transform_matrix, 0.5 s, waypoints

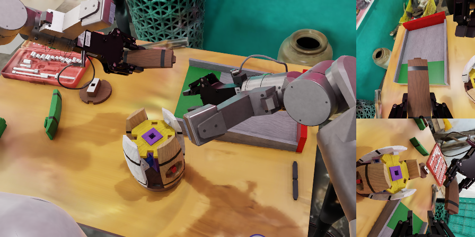R 452 -105 211, 33 76 -57, 54 34 77, 26. L 542 24 223, 34 -70 -62, -91 -8 -41, 37. Camera 12 -202 725, 60 17 -78, 19 -98 -8
right matrix: -0.775 0.541 0.327 0.452 0.557 0.340 0.757 -0.105 0.298 0.769 -0.565 0.211; gripper: 0.026
left matrix: -0.244 -0.907 0.343 0.542 -0.708 -0.075 -0.703 0.024 0.663 -0.414 -0.624 0.223; gripper: 0.037

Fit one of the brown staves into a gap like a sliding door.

right matrix: -0.946 0.042 0.320 0.476 0.246 0.737 0.629 -0.048 -0.210 0.674 -0.708 0.288
left matrix: -0.876 -0.393 0.279 0.540 -0.477 0.625 -0.618 0.031 0.069 -0.675 -0.735 0.221; gripper: 0.000
